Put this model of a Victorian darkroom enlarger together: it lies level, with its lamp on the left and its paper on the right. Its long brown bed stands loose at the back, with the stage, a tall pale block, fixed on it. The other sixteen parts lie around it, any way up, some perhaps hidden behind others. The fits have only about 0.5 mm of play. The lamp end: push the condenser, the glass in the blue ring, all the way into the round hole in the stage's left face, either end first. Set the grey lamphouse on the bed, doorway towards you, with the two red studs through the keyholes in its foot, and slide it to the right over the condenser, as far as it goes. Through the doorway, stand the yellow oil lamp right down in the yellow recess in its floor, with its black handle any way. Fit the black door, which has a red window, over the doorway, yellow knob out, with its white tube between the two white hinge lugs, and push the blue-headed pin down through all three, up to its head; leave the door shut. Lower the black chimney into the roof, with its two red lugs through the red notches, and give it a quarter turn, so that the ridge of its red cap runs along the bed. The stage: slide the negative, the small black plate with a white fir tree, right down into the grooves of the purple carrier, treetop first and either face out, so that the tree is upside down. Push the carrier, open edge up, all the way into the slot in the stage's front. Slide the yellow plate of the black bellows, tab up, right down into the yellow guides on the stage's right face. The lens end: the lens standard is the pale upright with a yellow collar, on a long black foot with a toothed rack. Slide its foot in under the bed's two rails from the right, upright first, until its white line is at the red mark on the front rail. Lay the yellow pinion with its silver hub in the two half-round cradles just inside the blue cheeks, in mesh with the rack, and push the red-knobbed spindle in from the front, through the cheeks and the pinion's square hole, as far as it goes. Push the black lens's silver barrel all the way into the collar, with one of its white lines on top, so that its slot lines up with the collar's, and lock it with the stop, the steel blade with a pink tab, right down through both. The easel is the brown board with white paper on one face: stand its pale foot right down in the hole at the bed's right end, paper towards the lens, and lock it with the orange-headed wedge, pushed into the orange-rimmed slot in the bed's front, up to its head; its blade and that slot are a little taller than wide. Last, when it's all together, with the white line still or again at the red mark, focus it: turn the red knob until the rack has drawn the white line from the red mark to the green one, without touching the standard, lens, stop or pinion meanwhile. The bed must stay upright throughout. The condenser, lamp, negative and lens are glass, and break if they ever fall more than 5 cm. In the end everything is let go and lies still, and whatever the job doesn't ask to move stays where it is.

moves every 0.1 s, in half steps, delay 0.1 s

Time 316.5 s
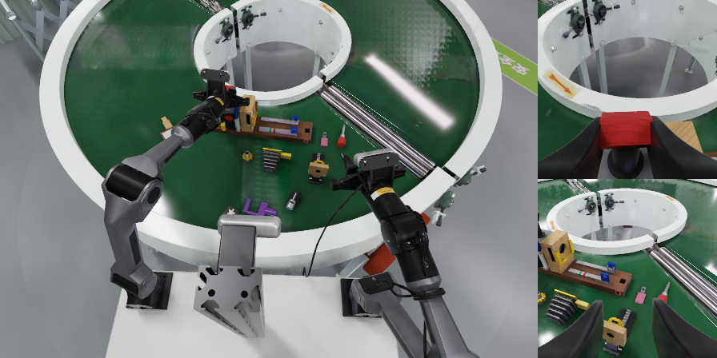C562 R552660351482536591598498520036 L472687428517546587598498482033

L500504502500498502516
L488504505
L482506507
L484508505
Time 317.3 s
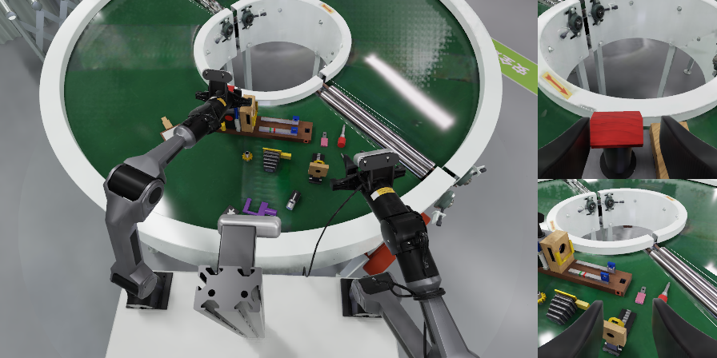C562 R552660351482536591598498520036 L473687428517546587598497482051

hold
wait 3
R490504504496496498500 L497494488
R480510509492492494500 L495488474
R465526514484486491500 L490478452
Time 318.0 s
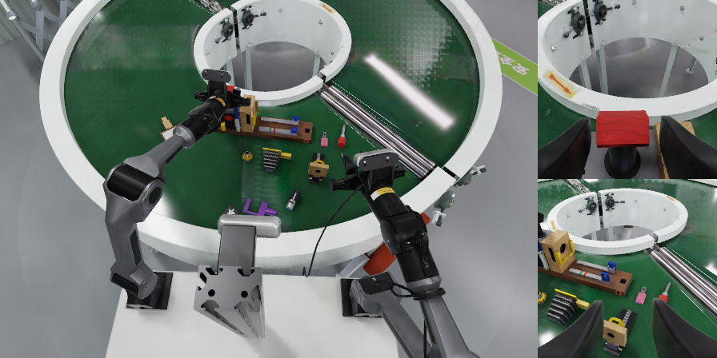C562 R552660351481536591598498521036 L472687428516546587598498483051

R451542518477480485500 L487470435
R445552517475478481505 L486462425
R445554513477476479505 L482460423498500500500
R452548508479480481500 L483466431
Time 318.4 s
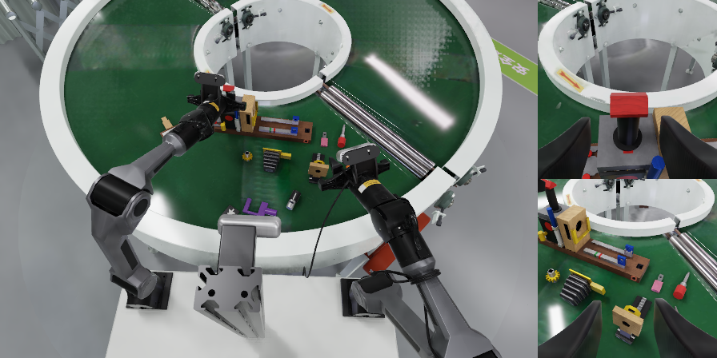C562 R544667353474548584595494532039 L469680419516545588599498483051

R456548504481480481500 L479480429492502502500
R456548502481480481500 L476492423488506503500
R458548500481480479500 L476500423486506505500
R460546498481480479507 L474504423488510503500
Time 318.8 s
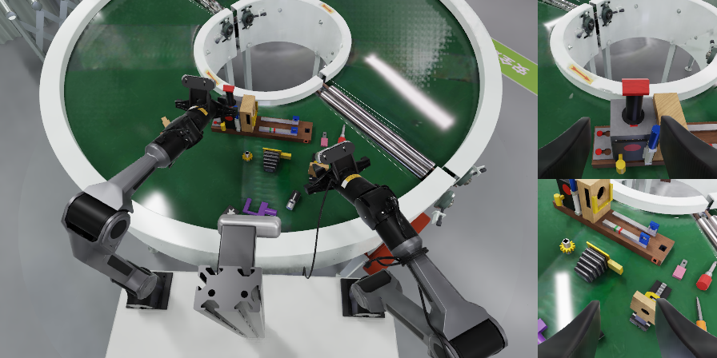C562 R536676354470560574589490544040 L464673407516547587598499482051

R460548496481478479507 L472508423490510502500
R462548496483480479500 L476510427490512500500
R462548492483478479505 L473510431494512500500
R461548490481478479505 L473508431498514498500
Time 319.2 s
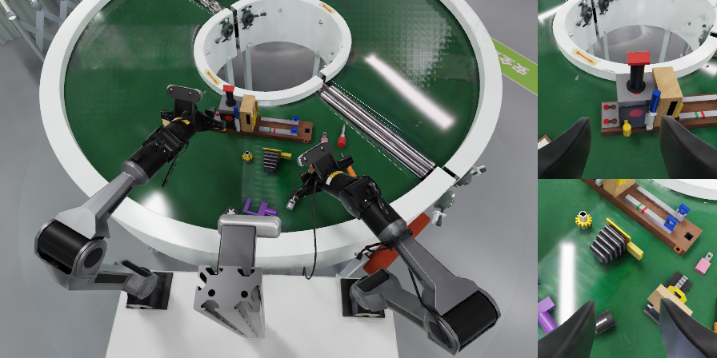C562 R528684355469570564582486555047 L458670393519551584598499478051

R465546490481480479500 L477508435500512496500
R467546488481480479500 L477504439504510496500
R467546486481478479500 L475502441506508494500
R471544483481478481500 L475502443508508494500
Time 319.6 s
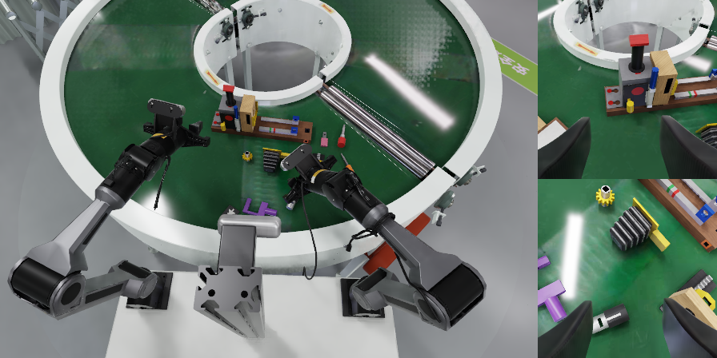C562 R522692354470579554574483565051 L451667380524549584596500473051

R471544481479478481508 L477500445510504494500
R471544479477478481508 L477500445510502494500
R473542479479478481500 L478502449508500494500
R467548476475472481505 L478504451506500496500
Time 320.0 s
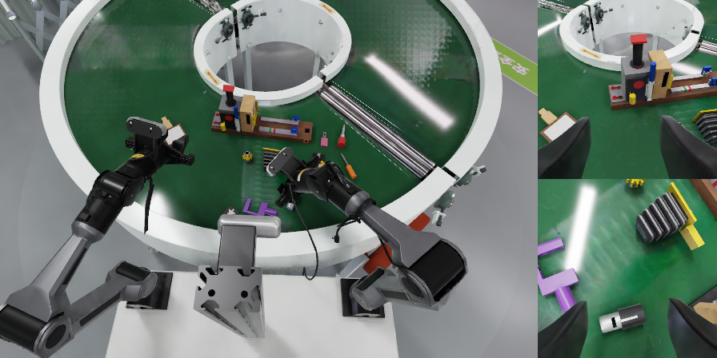C562 R516700354473586543563483575058 L445663367526543587596500471051

R463554472473468479505 L480506449504498494500
R458556466469466479500 L488508463
R462552464471468481500 L497514480
R474534465475474485500 L504516500496500496500
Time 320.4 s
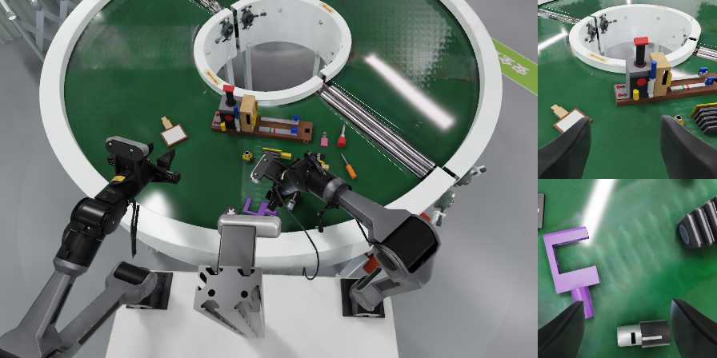C562 R508710353476593527549487587062 L439660355526537589596501472051

R482524463479478489500 L509520514496500496500
R488518463482482491500 L513524521494502496500
R490514460484484491500 L515524525494502496500
R494510462484486493500 L515522527494502496500
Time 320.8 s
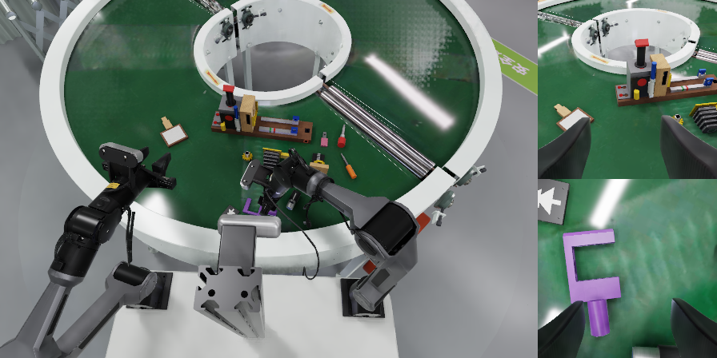C562 R502716351478596517538492592062 L438659352526535590596501472051

R500502464486488495500 L515522527494502496500
R502498466488490495500 L515522527494502496500
R502496466488492495500 L513518525494500496500
R502498466488494495500 L509512520
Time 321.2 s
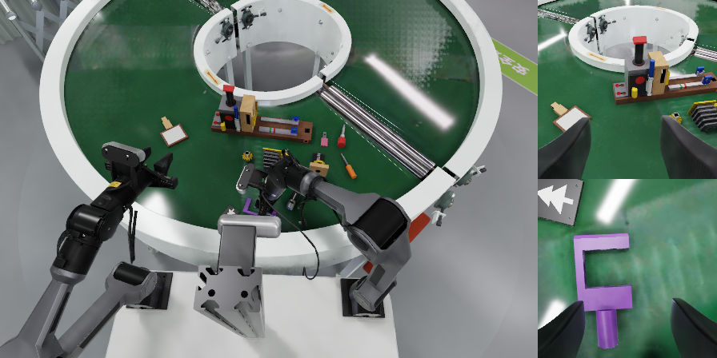C562 R500720350479597514533494594062 L439661353527537589596500471051

R504498464488494495500 L505506512
R506498464488494495500 L502502506
R508492468490494496500
R511486471490496496500
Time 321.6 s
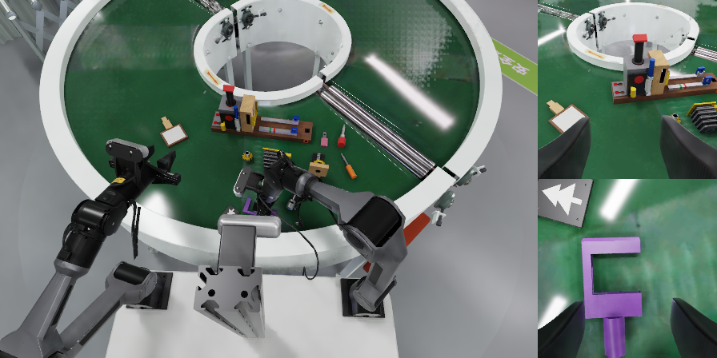C562 R499722348480597511531495595062 L440662355527538589596498472051

R511484473492496496500
R513484473492496496500
R513484471492496496500
R515484473492498496500
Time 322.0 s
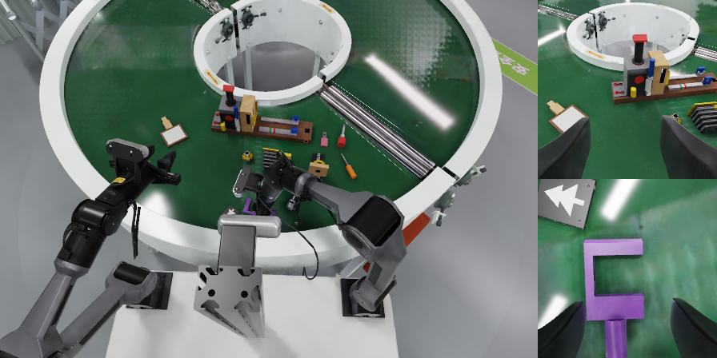C562 R498722348480597511531496595062 L440662356527538589596498472051

R513484475492498498500
R509488482494498498500
R507494488
R506500494
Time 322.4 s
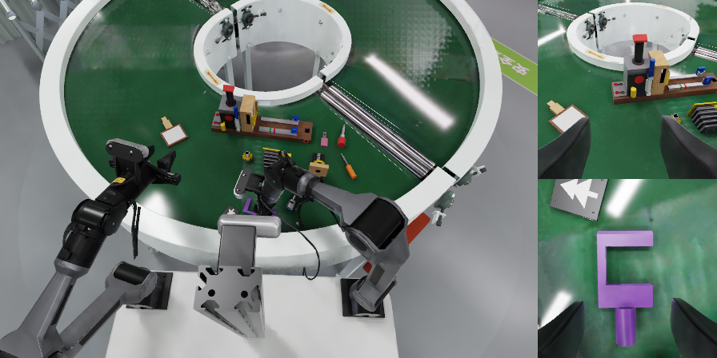C562 R499720346481598508529498596062 L440662356527538589596498472051

R504502496
hold
hold
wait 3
R498514502
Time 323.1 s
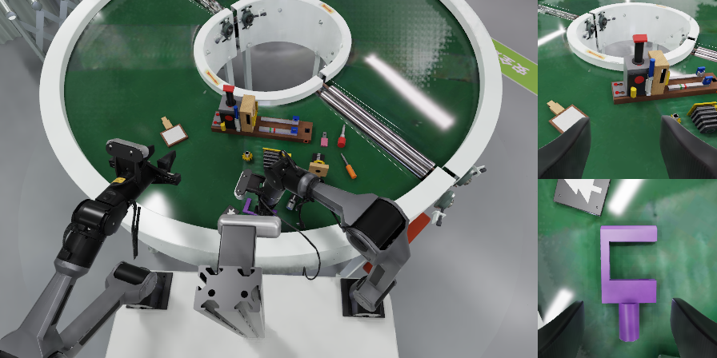C562 R500720345481598507529499596062 L440662356527538589596498472051

R496528504
R492542506
R490552508
R492538506
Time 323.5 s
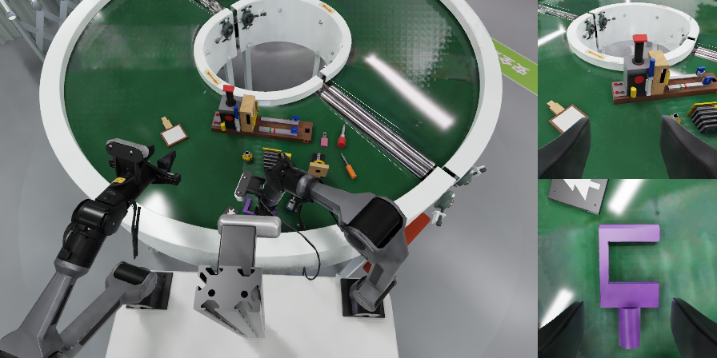C562 R500724345481598507529499596062 L440662356527538589596498472051

R492530504
R490528504
R490522504
R494516502
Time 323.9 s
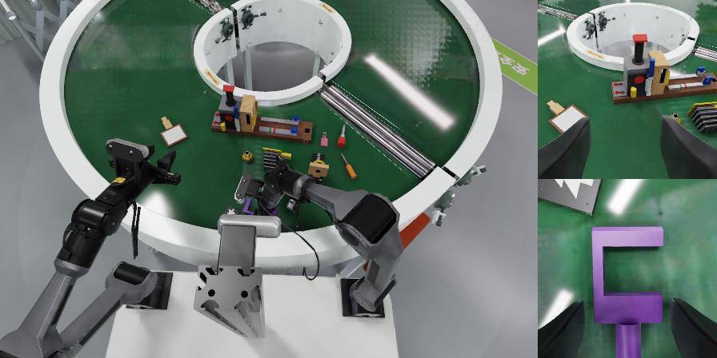C562 R499728345481598507530499595062 L440662356527538589596498472051

R496508502
R496506502
R496506502
R496506502
R496506500500502500460
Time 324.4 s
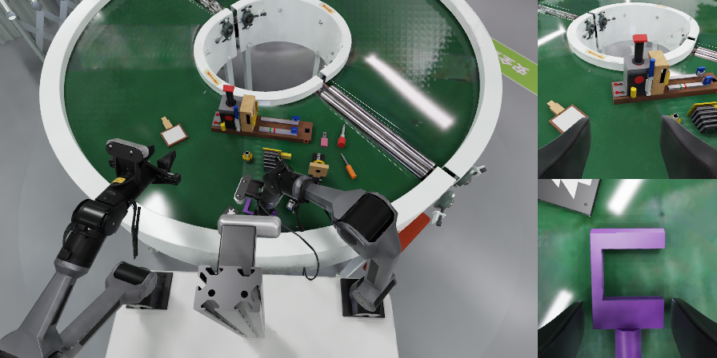C562 R499729346481598507530499596062 L440662356527538589596498472051

R498504500500502500460
R498502500500502500460
R500502500500502500460
R500502500500502500460
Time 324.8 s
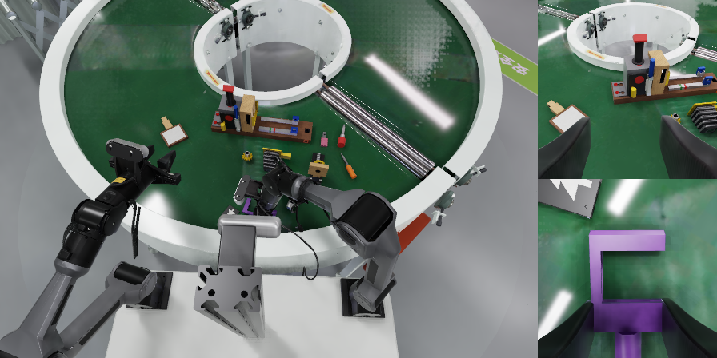C562 R498729346481598507529499596047 L440662356527538589596498472051

R500490500
R502480500
R502470500
R502458500
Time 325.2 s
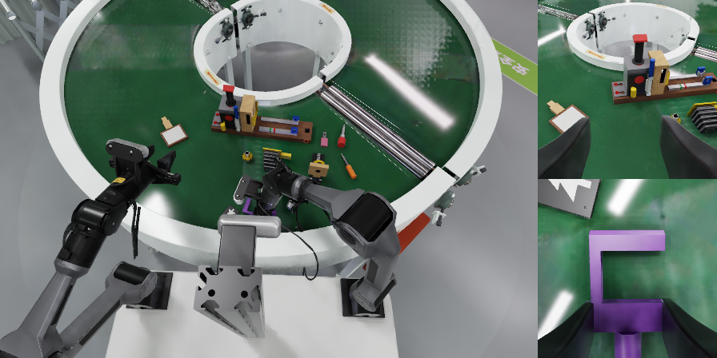C562 R498729345481598507531499595047 L440662356527538589596498472051

R500462504
R500470504
R500480504
R502484504
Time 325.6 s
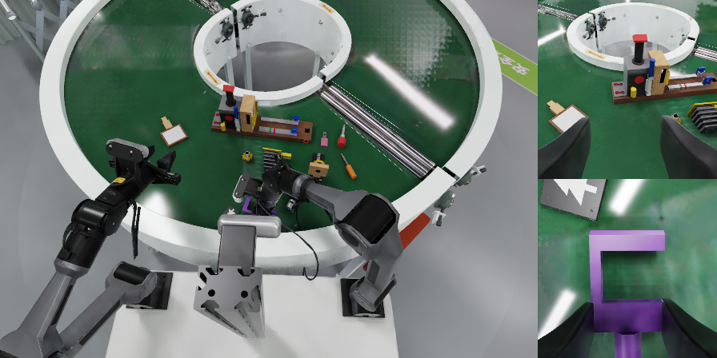C562 R498726345481598506531500595047 L440662356527538589596498472051

R500484504
R500484504
R500486504
R500490504
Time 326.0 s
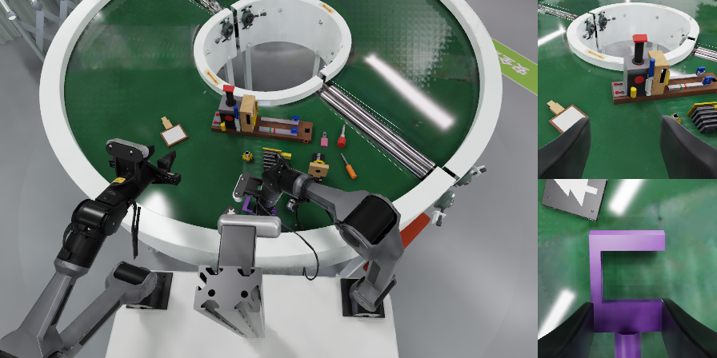C562 R498725345481598507530499595047 L440662356527538589596498472051

R502496502
hold
hold
hold
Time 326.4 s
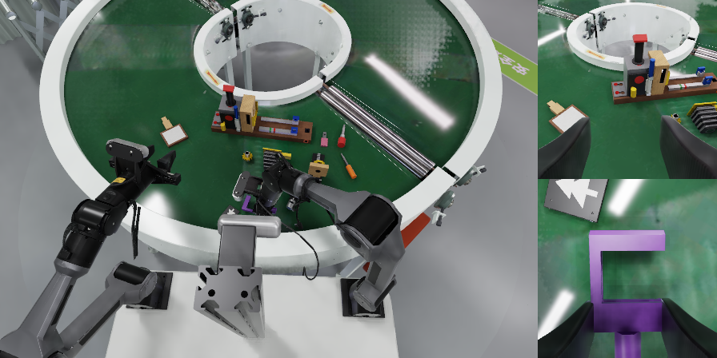C562 R498724346481598507530499595047 L440662356527538589596498472051

hold
R500496504498502500490
R498490508498506502490
R495486512498508502490
R495486512496510502490
R492488510494514504490
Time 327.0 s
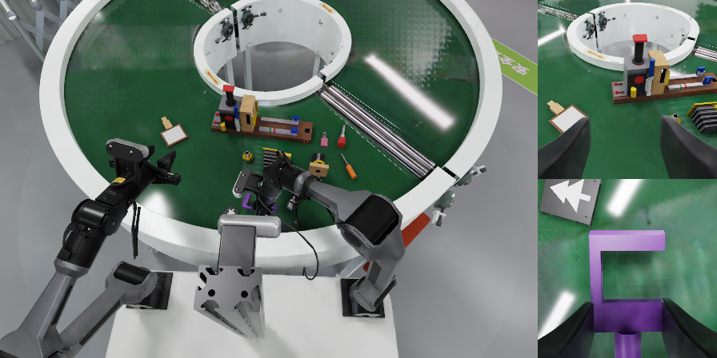C562 R498722347481598507532499595047 L440662356527538589596498472051

R494490510494518504490
R492492508492520506490
R490492506492522506490
R490492506490524508490
